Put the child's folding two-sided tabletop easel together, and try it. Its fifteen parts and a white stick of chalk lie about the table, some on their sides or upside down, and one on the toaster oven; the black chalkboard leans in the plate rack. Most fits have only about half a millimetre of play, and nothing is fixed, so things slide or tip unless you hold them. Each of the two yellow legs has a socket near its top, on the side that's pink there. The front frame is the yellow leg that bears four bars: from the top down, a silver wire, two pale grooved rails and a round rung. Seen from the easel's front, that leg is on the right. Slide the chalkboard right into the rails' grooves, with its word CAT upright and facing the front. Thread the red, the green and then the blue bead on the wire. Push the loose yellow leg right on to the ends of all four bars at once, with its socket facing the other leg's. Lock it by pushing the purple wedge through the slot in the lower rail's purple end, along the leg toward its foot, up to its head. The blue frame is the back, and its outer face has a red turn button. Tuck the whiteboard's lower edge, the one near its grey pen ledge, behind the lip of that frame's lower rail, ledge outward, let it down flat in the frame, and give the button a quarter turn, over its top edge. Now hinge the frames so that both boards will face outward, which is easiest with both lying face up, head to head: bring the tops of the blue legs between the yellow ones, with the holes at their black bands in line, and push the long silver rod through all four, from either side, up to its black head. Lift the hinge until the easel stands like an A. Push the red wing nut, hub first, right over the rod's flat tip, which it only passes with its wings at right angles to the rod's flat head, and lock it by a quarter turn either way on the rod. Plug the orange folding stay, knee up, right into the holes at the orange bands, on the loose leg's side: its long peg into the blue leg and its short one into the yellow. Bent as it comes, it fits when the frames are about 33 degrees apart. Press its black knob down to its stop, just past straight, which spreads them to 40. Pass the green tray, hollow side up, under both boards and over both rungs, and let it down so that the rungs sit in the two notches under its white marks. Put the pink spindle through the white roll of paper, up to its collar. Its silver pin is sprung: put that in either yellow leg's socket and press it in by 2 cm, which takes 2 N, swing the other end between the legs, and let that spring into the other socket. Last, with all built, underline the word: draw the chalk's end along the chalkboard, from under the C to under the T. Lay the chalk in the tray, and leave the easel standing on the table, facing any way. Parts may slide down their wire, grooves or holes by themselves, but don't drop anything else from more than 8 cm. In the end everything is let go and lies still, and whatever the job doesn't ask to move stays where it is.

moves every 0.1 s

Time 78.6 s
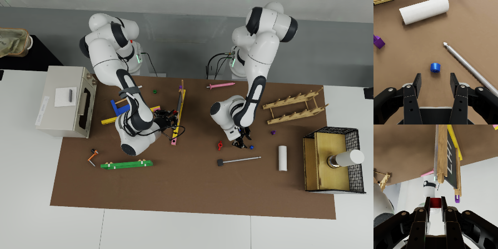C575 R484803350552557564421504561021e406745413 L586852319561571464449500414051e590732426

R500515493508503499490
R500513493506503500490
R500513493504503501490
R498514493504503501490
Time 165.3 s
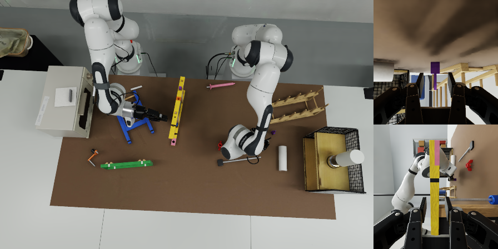C575 R473815345597500477500600500034e401726442 L616854333577550539455500589043e591754401

L499498499
hold
hold
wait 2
R509500497
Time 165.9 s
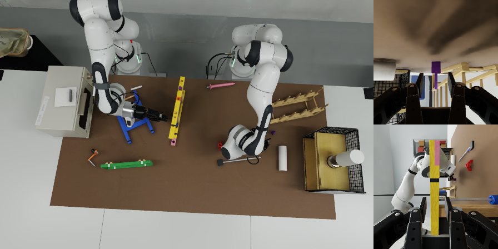C575 R473815345597500477500600500034e401726442 L616853333577550539455500589043e591754401

R516500495
R521500493
R521502491
R518504490
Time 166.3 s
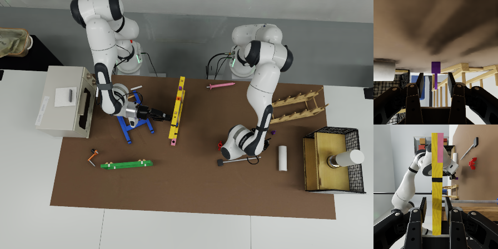C575 R479814345598499479501600500034e402727441 L616853333577550539455500589043e591754401

R515504490
R512504490
R511504490
R510504490
